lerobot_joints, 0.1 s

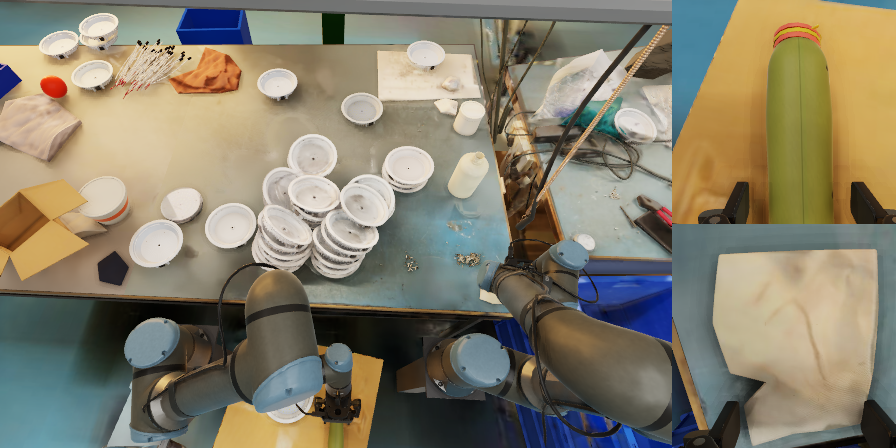R joints -107 -84 -150 -37 89 -95, 228 -598 5, 0 0 -100, 98 -21 0, 81. L joints -165 -140 -130 -9 59 107, -157 -63 -188, -54 0 -84, 0 100 0, 70. Camera -107 -49 1074, 46 2 -89, 5 -100 1
{"right_j1.pos": -107.1, "right_j2.pos": -83.8, "right_j3.pos": -150.5, "right_j4.pos": -36.5, "right_j5.pos": 88.7, "right_j6.pos": -94.9, "right_grip.pos": 92, "left_j1.pos": -164.5, "left_j2.pos": -139.7, "left_j3.pos": -130.0, "left_j4.pos": -8.5, "left_j5.pos": 59.4, "left_j6.pos": 107.2, "left_grip.pos": 80}

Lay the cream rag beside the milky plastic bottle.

{"right_j1.pos": -107.1, "right_j2.pos": -83.8, "right_j3.pos": -150.5, "right_j4.pos": -36.6, "right_j5.pos": 88.7, "right_j6.pos": -94.9, "right_grip.pos": 83, "left_j1.pos": -164.5, "left_j2.pos": -139.7, "left_j3.pos": -130.0, "left_j4.pos": -8.5, "left_j5.pos": 59.4, "left_j6.pos": 107.1, "left_grip.pos": 79}
